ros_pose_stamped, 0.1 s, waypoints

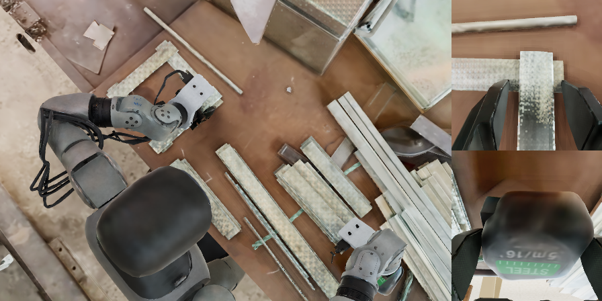R 295 -302 58, -2 -30 -95, 100 0 -2, 74. L 254 191 18, 68 4 -74, 4 -100 -1, 44. Camera 103 -61 1090, 11 13 -99, 77 -64 0
right_pose: {position: {x: 0.2947, y: -0.3021, z: 0.0584}, orientation: {x: 0.696, y: 0.702, z: -0.114, w: 0.099}}
right_gripper: {position: 0.0739}
left_pose: {position: {x: 0.2540, y: 0.1909, z: 0.0179}, orientation: {x: -0.931, y: -0.018, z: -0.363, w: 0.013}}
left_gripper: {position: 0.0439}

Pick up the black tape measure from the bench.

right_pose: {position: {x: 0.2959, y: -0.3006, z: 0.0744}, orientation: {x: 0.691, y: 0.707, z: -0.111, w: 0.105}}
right_gripper: {position: 0.0551}
left_pose: {position: {x: 0.2533, y: 0.1904, z: 0.0184}, orientation: {x: -0.931, y: -0.020, z: -0.363, w: 0.012}}
left_gripper: {position: 0.0443}
